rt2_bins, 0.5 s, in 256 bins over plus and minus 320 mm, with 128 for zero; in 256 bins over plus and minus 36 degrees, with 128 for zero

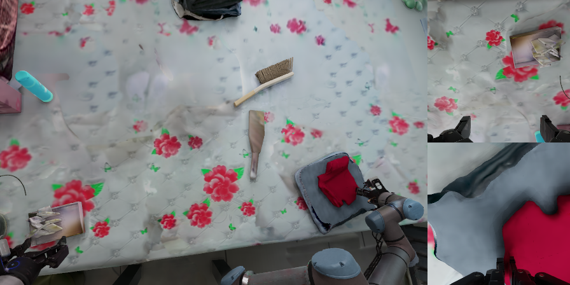R 509 -911 97, 31 -6 -95, 18 98 0, 9. L 369 372 426, 48 1 -88, -1 100 1, 88. Camera 458 -4 1242, 25 -14 -96, -2 -99 14

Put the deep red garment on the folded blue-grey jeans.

0 128 128 128 128 128 128 255 128 128 128 128 128 128 0
